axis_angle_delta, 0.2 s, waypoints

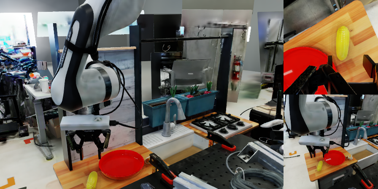R 535 268 115, 0 0 -100, 45 89 0, 55. Camera -82 456 517, 81 -52 -28, -54 -84 0

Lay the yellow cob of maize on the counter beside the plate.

position: 0.0 0.0 0.0; rotation: -0.38 0.34 -0.86 0.8; gripper: 5.6
